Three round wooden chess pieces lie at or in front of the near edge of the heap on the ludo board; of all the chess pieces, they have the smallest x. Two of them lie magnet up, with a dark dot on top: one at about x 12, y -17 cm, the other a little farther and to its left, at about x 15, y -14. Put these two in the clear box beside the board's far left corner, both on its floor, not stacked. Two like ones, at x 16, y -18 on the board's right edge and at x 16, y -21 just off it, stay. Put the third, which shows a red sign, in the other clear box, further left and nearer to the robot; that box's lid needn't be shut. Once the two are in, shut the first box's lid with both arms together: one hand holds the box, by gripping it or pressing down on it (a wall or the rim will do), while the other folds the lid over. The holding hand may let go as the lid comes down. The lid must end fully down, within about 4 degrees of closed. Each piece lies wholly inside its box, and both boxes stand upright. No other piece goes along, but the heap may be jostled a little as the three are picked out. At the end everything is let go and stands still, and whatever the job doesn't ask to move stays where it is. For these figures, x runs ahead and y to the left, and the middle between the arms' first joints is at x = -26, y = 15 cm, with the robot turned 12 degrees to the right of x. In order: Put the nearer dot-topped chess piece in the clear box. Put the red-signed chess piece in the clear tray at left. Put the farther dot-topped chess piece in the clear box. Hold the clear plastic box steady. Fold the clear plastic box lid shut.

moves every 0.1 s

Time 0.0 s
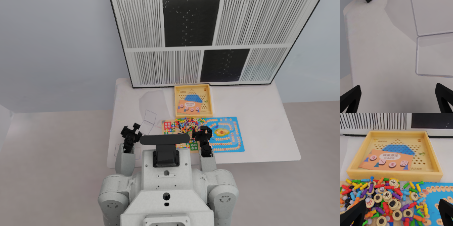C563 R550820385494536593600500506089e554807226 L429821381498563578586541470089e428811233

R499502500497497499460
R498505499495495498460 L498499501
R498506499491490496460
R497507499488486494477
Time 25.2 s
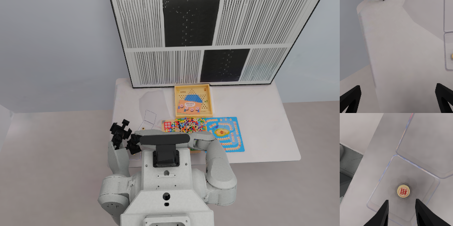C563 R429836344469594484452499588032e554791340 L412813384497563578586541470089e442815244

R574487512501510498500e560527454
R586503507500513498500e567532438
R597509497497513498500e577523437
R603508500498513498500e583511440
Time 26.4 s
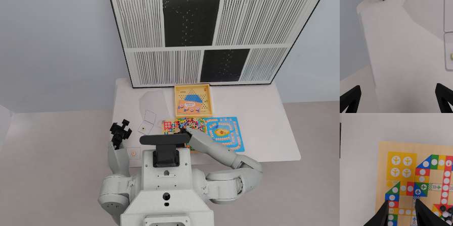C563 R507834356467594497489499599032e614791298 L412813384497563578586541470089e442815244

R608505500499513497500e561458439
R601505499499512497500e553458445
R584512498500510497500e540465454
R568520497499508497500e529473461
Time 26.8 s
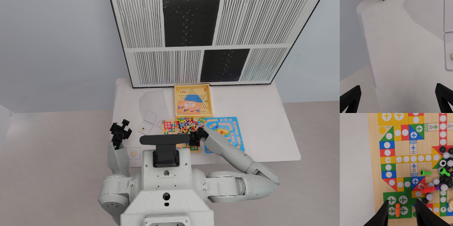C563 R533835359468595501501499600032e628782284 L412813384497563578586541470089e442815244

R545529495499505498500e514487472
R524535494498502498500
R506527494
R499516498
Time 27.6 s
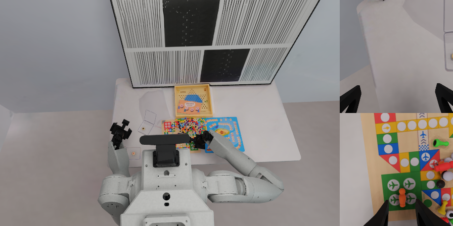C563 R542847358469595501504501600032e630781278 L412813384497563578586541470089e442815244

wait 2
R501503501
R501506501
R500507500
R499507499
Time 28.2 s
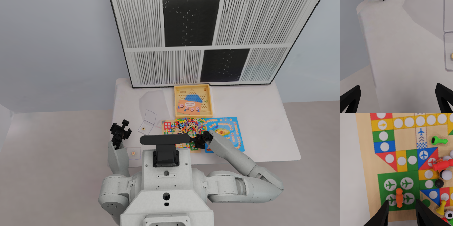C563 R542848359469595501504500600032e630781278 L412813384497563578586541470089e442815244

R499508499
R500507499
R500507499
R500507498e495506495
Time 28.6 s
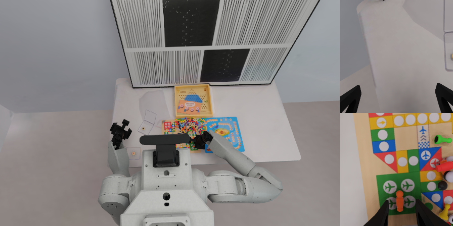C563 R542851359470595502504500600032e629782277 L412813384497563578586541470089e442815244

R499506499e494506494
R498505498
R499502498
hold
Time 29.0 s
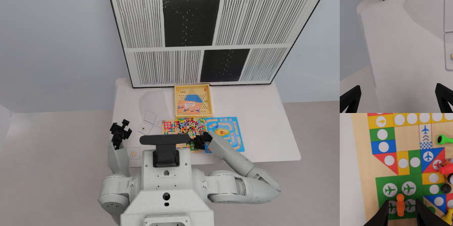C563 R542852359469595501504500600032e627784276 L412813384497563578586541470089e442815244

hold
hold
hold
R500501500
R500503500
R501503500
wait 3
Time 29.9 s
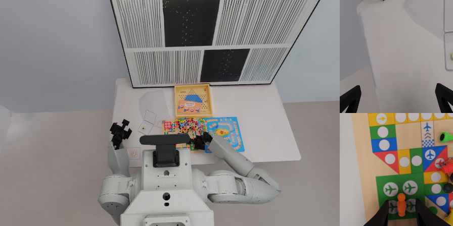C563 R542853359469595501504500600032e627784276 L412813384497563578586541470089e442815244

R499500500500500500474
R499500500500500500474
R499500500500500500486
hold
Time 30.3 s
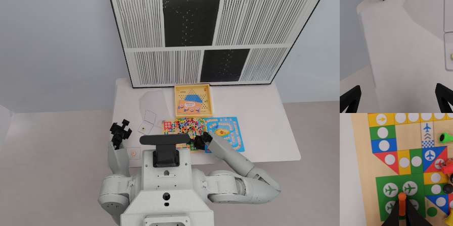C563 R542853359469595501504500600008e627784276 L412813384497563578586541470089e442815244

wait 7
R501497501
R502493503
R503492510
R504492517
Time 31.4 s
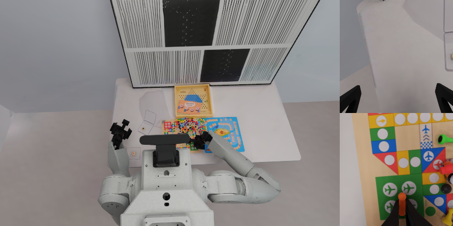C563 R542852360469595500503501600008e627784277 L412813384497563578586541470089e442815244

R503494523
R504499524
R501503518
R499505513
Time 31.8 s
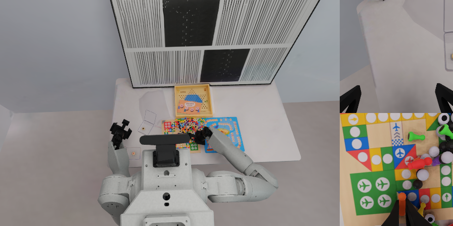C563 R543851368470595502504500600008e625786282 L412813384497563578586541470089e442815244

R500504507
R500504503e494506498
R500502501e495505497
hold
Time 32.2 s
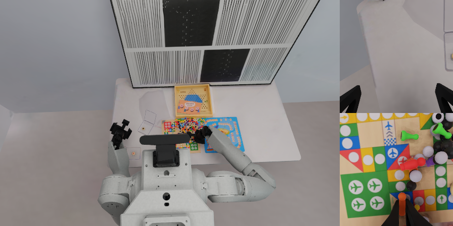C563 R543852369470595502504499600008e623787282 L412813384497563578586541470089e442815244

hold
hold
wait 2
R501501500500500500507
R500501500500500500507
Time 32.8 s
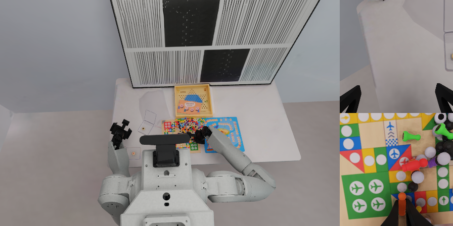C563 R543853369470595502504500600011e623787282 L412813384497563578586541470089e442815244

R500501500500500500505
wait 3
R500497500
R500494501
R500489500
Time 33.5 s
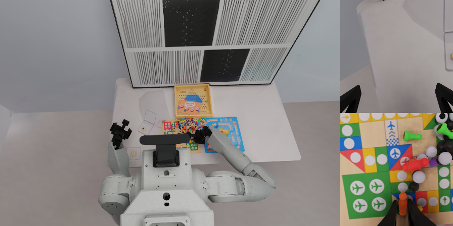C563 R543852369469595501503500600013e623787282 L412813384497563578586541470089e442815244

R500484501
R501481501
R503480502
R503487502
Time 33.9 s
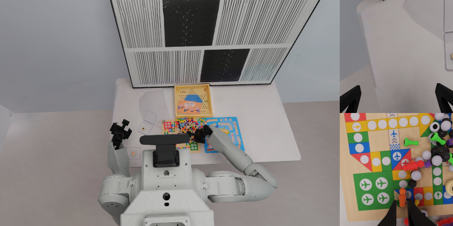C563 R542846369469595501503500600013e625786282 L412813384497563578586541470089e442815244

R502494502
R502499501
hold
hold
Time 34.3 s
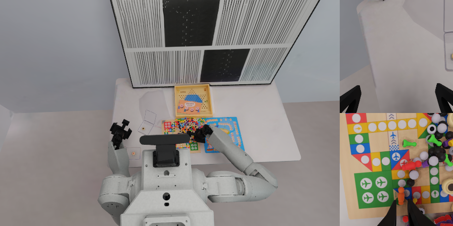C563 R542845369469595501503500600013e625786282 L412813384497563578586541470089e442815244

R501499502501504500519
R500498504501507501519
R498498508501512503511
R494498508501515504500
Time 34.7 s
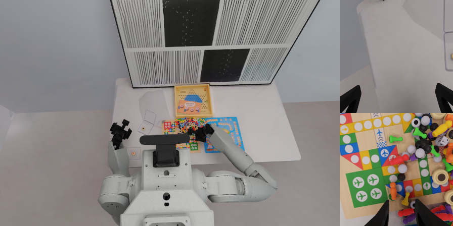C563 R544844372469595507516498599031e624787280 L412813384497563578586541470089e442815244

R492498512502521505500
R491498513502524505500e465530476
R490499514502527506500e454537473
R487501514503528507500
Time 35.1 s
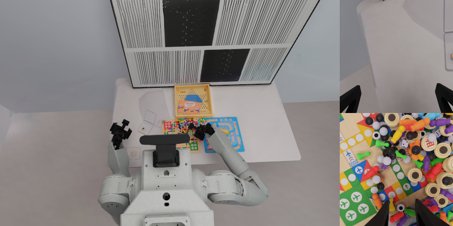C563 R543842379468593521546496589031e613797273 L412813384497563578586541470089e442815244

R487503514503528508500e380562459
R490504517503532508500e351562461
R492504520503536508500e335556465
R493507520503540509500e319549470
